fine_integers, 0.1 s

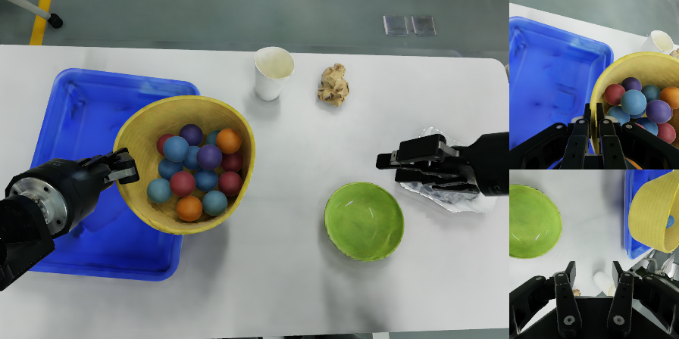R 317 -42 231, 20 59 -78, 18 77 62, 51. L 332 348 215, 60 -21 -77, 4 -96 29, 9. Camera 158 198 714, 30 -8 -95, -1 -100 8
31712,-4163,23126,3549,28215,9692,5137,33227,34815,21478,27229,1911,8917,852

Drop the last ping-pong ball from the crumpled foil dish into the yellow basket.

31715,-4175,23121,3567,28209,9675,5182,32973,39937,21160,27435,3530,8974,0
